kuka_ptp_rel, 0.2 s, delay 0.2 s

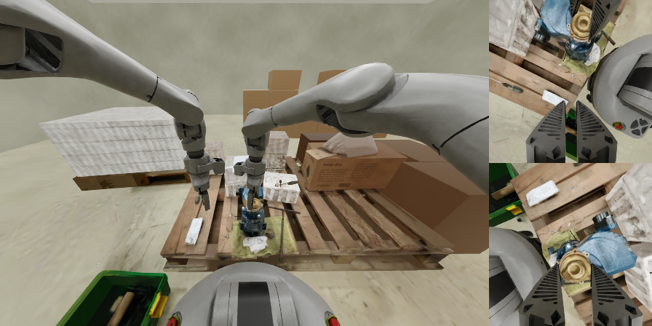R joints 62 0 -130 -66 93 -62 33, 526 -18 204, 0 0 -100, 91 -40 0, 73. L joints -86 28 145 -104 -98 55 -25, 457 191 258, -1 0 -100, -88 -47 0, 26. Base. Camera 36 26 707, 87 0 -50, 0 -100 0

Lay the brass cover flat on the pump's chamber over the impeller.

R: PTP_REL {A1 0.00, A2 -0.06, A3 0.00, A4 -0.02, A5 0.00, A6 0.02, A7 0.00}
R: GRIP(92.5)
L: GRIP(27.5)
